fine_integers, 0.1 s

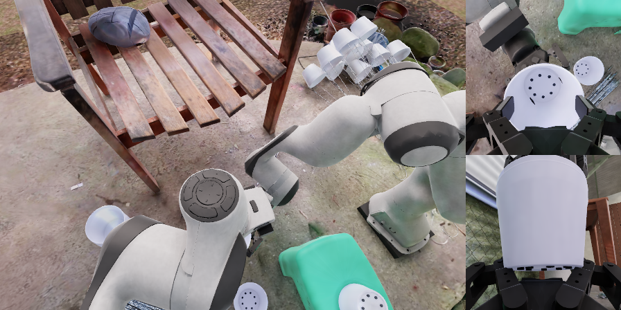R 118 129 278, -40 77 49, 89 47 -2, 62. L 129 108 355, 2 -8 -100, -99 12 -3, 79. Camera 18 156 969, 42 -22 -88, -45 -89 0
11762,12869,27834,-5860,-9364,-9704,6208,12883,10754,35473,20563,-23236,1082,7900

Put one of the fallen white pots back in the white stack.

11762,12869,27834,-5846,-9365,-9707,7078,12864,10831,35463,20578,-23234,1035,7916
